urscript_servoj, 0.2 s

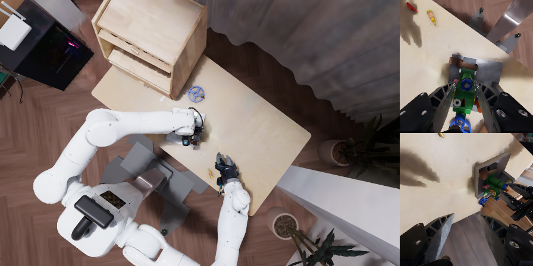R joints 51 -16 -83 -102 -60 -20 -15, 451 -280 165, 51 53 -68, -18 84 52, 52. L joints -16 -94 43 -63 -42 -9 -62, 439 -61 132, -11 -7 -99, -55 83 0, 38. Camera 429 -148 1280, 4 3 -100, 58 -81 0
servoj([0.8982, -0.2788, -1.4484, -1.7747, -1.0465, -0.3536, -0.2612]) # right
rq_move(102) # right
servoj([-0.2763, -1.6443, 0.7540, -1.1065, -0.7374, -0.1555, -1.0811]) # left
rq_move(143) # left

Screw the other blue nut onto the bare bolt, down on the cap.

rq_move(105) # right
servoj([-0.2788, -1.6024, 0.7292, -1.1585, -0.8322, 0.0611, -1.0504]) # left
rq_move(140) # left
